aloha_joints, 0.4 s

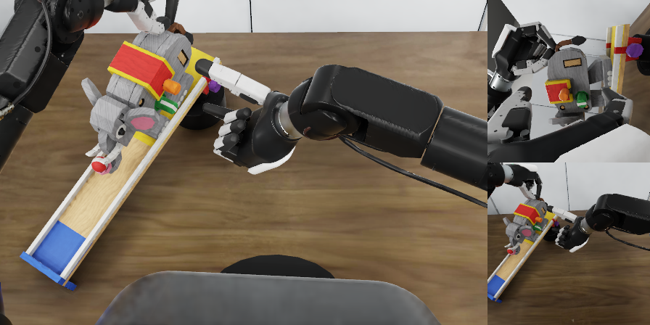R joints -69 -19 67 12 156 6 -56, 535 84 171, 54 84 11, 14 4 -99, 96, tips -5 78 186, -4 195 181, -14 122 115, -33 124 111, -52 127 109. L joints -56 30 -32 27 29 9 -47, 619 140 212, -4 -24 -97, 93 -37 5, 0, tips 8 139 169, 7 154 171, 17 123 114, 36 124 110, 55 127 108. Camera -5 -6 864, 52 5 -85, 0 -100 -6
[-0.983, 0.528, -0.551, 0.474, 0.508, 0.159, -0.817, 0.00, 0.008, 0.139, 0.169, 0.007, 0.154, 0.171, 0.017, 0.123, 0.114, 0.036, 0.124, 0.110, 0.055, 0.127, 0.108, -1.211, -0.340, 1.175, 0.202, 2.731, 0.097, -0.985, 0.92, -0.005, 0.078, 0.186, -0.004, 0.195, 0.181, -0.014, 0.122, 0.115, -0.033, 0.124, 0.111, -0.052, 0.127, 0.109]

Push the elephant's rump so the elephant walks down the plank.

[-0.972, 0.520, -0.510, 0.475, 0.534, 0.142, -0.848, 0.00, 0.008, 0.139, 0.169, 0.007, 0.154, 0.171, 0.017, 0.123, 0.114, 0.036, 0.124, 0.110, 0.055, 0.127, 0.108, -1.211, -0.340, 1.175, 0.202, 2.731, 0.097, -0.985, 0.98, -0.005, 0.079, 0.187, -0.004, 0.194, 0.181, -0.014, 0.122, 0.115, -0.033, 0.124, 0.111, -0.052, 0.127, 0.109]
